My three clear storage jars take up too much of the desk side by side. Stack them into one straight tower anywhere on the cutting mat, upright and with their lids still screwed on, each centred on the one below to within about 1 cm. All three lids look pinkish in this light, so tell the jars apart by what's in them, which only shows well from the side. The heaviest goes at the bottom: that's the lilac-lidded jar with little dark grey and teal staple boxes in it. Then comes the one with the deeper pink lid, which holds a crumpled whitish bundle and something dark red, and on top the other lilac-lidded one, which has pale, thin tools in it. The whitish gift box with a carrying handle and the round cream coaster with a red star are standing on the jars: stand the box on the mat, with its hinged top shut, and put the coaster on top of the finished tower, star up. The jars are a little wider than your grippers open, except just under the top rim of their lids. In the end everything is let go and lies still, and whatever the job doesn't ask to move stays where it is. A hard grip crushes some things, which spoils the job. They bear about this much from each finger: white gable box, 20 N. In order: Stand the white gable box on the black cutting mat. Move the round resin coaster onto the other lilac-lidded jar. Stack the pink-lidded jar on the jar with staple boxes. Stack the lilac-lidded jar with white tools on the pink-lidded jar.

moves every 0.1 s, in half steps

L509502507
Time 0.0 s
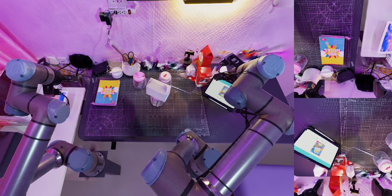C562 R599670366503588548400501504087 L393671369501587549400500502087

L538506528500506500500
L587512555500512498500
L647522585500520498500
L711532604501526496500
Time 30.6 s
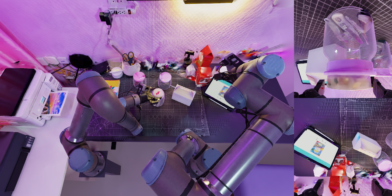C562 R599670366503588548400501504087 L518743390583533546452500588087

L470490485
L468492485
L468496485
L468496485
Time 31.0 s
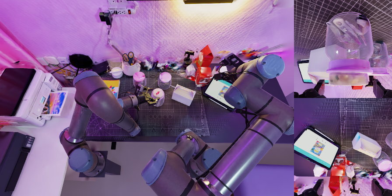C562 R599670366503588548400501504087 L515743388583533546452500588087

L466498485
L473498488
L475496488
L477494489
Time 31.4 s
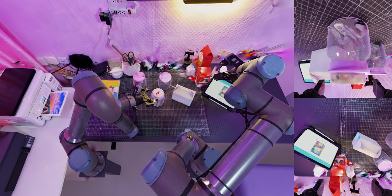C562 R599670366503588548400501504087 L511742386583533546452500588087

L479492491
L477488491
L477482491
L477478491
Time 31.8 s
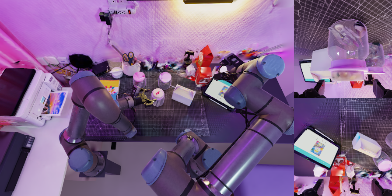C562 R599670366503588548400501504087 L509741385583533546452500588087

L477474489
L477472489
L477470489
L481478493
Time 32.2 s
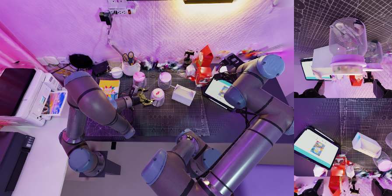C562 R599670366503588548400501504087 L506737383583533546452500588087

L486486496
L492492499
L496496499
hold
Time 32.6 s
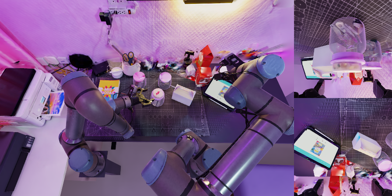C562 R599670366503588548400501504087 L505736383583533546452500588087

hold
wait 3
L491498509500494500500
L474492526500482500500
L464490535500476498500
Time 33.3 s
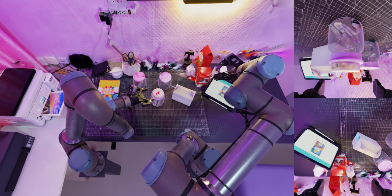C562 R599670366503588548400501504087 L504736384581533548449500586087

L467490529500478498500
L479492519500486498500
L488494510500492500500
L495496503
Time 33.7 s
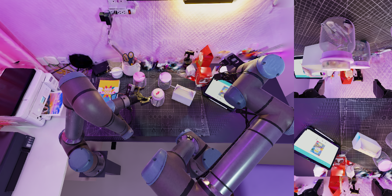C562 R599670366503588548400501504087 L500735387578533554443500582087

hold
hold
hold
hold
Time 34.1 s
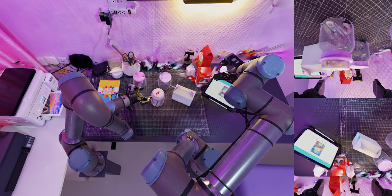C562 R599670366503588548400501504087 L500734387577533554443500582087

L495504507500496500500
L479516531498484500500
L457534560498466500500
L428552590498446502500
L401562611498430502500
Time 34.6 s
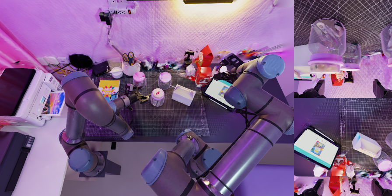C562 R599670366503588548400501504087 L496738393570534563433500574087

L379566617500422500500
L368562610502420500500
L373552592502428498500
L397538567504444499500
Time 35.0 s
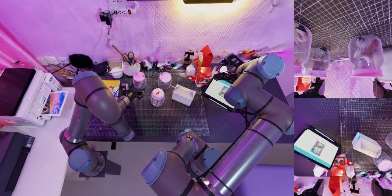C562 R599670366503588548400501504087 L481745407546534582413500549087

L429526542502462498500
L458516524502478498500
L478508513500488500500
L491504507
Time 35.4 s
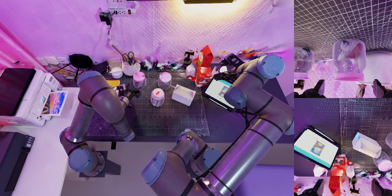C562 R599670366503588548400501504087 L474747410536533587407500538087

L495502503
hold
hold
hold
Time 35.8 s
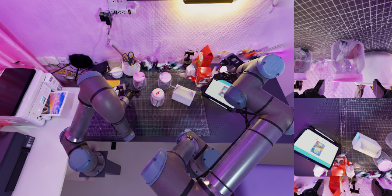C562 R599670366503588548400501504087 L474748411535533588407500537087

hold
L505504509
L506510517
L508514526
L507520531
L509522534
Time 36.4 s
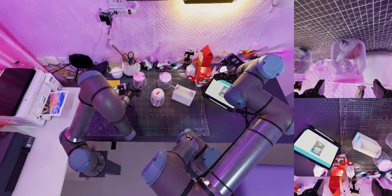C562 R599670366503588548400501504087 L475748413535533588407500537087

L509522534
L511522536
L511522536
L511520536
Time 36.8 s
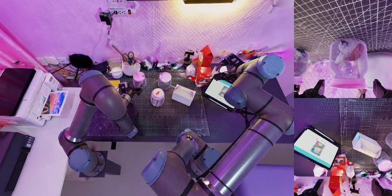C562 R599670366503588548400501504087 L476751418535533588407500537087

L510518538
L512516538
L512514538
L512510538
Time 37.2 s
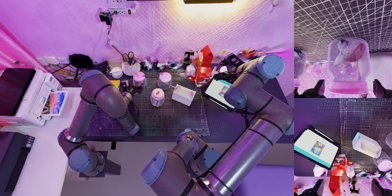C562 R599670366503588548400501504087 L478752422535533588407500537087

L512508538
L514506539
L514506541
L513504536
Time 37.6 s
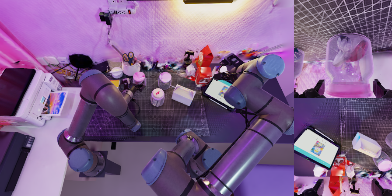C562 R599670366503588548400501504087 L480753427535533588407500537087

L511504532
L508504526
L505504519
L504504515
